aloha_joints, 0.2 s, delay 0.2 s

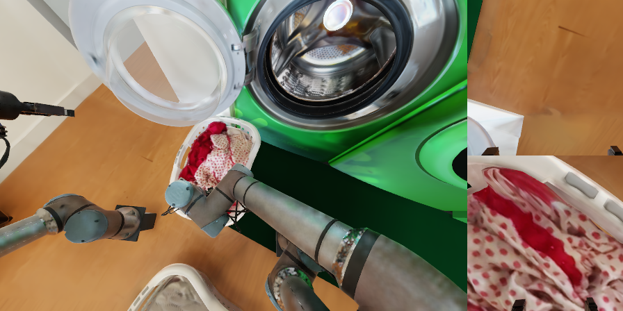R joints 146 -85 126 -134 -91 29, 151 20 80, 6 4 -100, -46 89 0, 52. L joints 71 -126 113 -102 -82 -16, 370 470 410, 46 -2 -89, 2 100 -1, 87. Camera 98 -172 806, 35 8 -93, 8 -100 -5
[1.239, -2.207, 1.971, -1.788, -1.437, -0.277, 1.00, 2.542, -1.492, 2.195, -2.333, -1.597, 0.500, 0.59]

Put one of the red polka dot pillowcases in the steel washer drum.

[1.239, -2.207, 1.971, -1.788, -1.437, -0.277, 1.00, 2.532, -1.324, 2.257, -2.561, -1.596, 0.481, 0.59]
